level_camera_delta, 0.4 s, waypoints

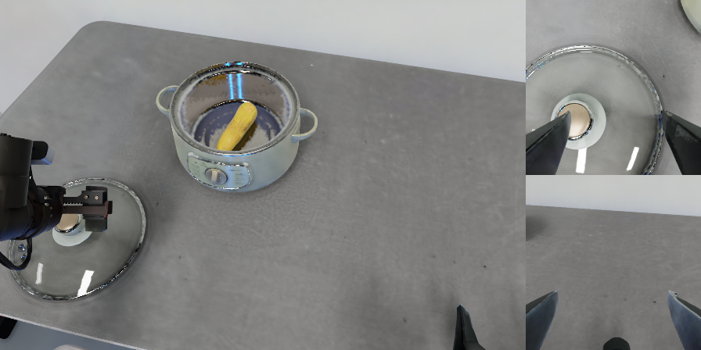R 304 486 104, 6 25 97, 100 2 -6, 87. L -282 477 265, 0 83 55, 100 0 -1, 73. Camera 604, 0 83 56, 100 0 0

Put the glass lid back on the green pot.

R500500500 L454514465505488500501
